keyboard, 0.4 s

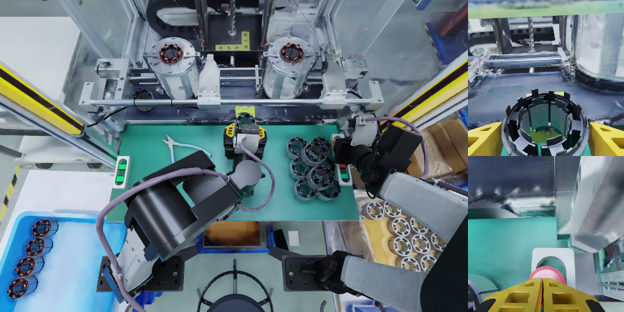R 316 577 254, -4 70 71, 100 6 1, 0. L 33 545 282, 6 6 100, 100 2 -6, 59. Camera 591, 0 94 34, 100 0 0

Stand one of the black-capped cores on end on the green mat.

R> d1 L> d7 f11 s18 k1 q4 x41
